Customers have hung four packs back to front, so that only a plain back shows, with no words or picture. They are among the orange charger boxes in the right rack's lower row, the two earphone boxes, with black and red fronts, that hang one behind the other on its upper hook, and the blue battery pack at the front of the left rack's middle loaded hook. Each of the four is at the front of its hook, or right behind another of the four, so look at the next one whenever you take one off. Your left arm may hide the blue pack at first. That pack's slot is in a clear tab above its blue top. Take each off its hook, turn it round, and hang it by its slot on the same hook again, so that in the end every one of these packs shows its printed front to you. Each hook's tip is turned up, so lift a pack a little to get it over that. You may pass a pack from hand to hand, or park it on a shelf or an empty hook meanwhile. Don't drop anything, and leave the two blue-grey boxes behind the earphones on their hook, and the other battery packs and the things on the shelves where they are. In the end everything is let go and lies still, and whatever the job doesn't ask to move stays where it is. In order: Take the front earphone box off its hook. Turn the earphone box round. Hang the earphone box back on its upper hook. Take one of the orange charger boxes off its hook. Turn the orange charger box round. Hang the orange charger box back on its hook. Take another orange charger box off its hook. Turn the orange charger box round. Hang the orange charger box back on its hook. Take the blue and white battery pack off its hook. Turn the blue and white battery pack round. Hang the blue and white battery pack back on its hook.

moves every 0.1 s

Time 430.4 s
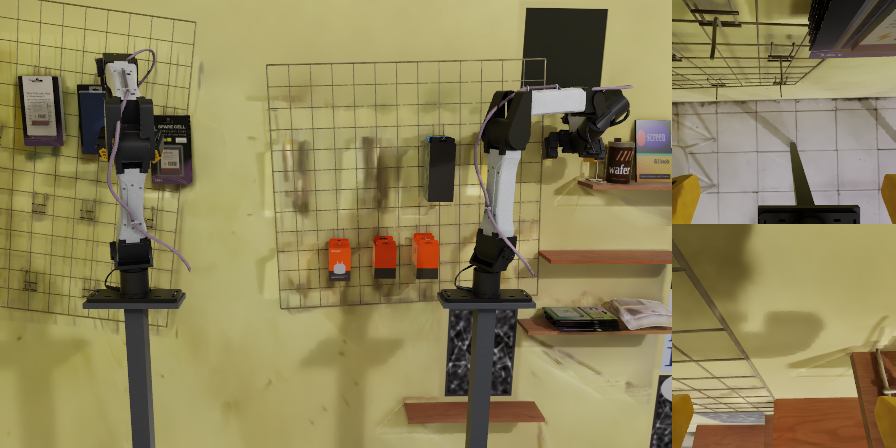C512 R649546668497553584600503502094 L370546637501590544600497504094

R486499496 L508499502504504501492
R471499491500501499500 L516498503509507501492
R461496487 L522496504512509501500
R455486488503501496500 L525493501514510501500
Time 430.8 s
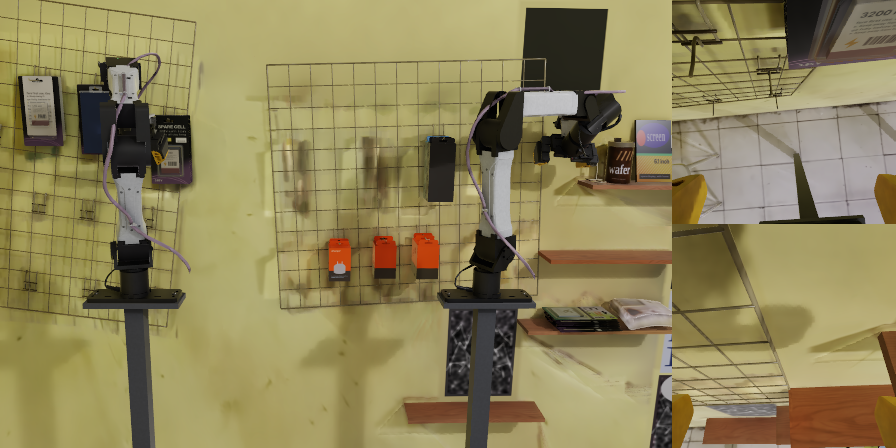C512 R641549665497555584600504501094 L375546638502586551600500495087

R454485489504501496500 L527493502514510500500
R456491489503501498500 L526495502513510499500
R457494489 L526495502512509499500
R457495490501502499500 L526495501512509499500
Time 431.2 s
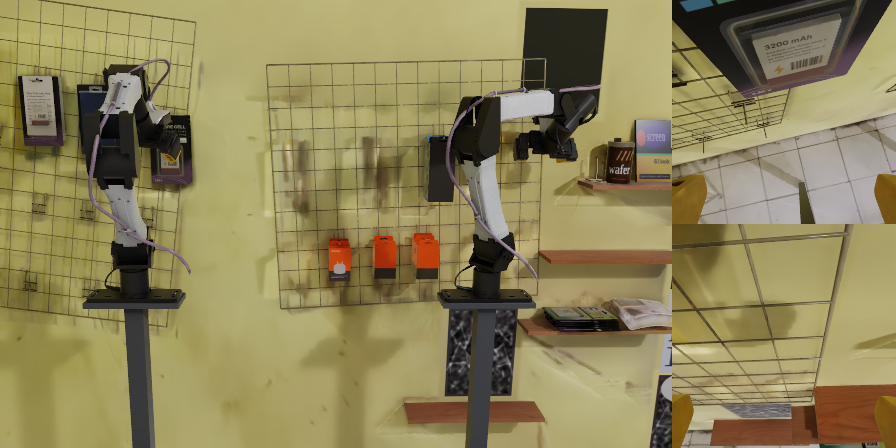C512 R627546661498553585600501501094 L384545640510577563598503481087

R458495490 L524494500512508499500
R458495489502502499500 L522494499512507499500
R459496488502503499500 L522494500512507499500
R460497489502503500500 L522494499513507499500
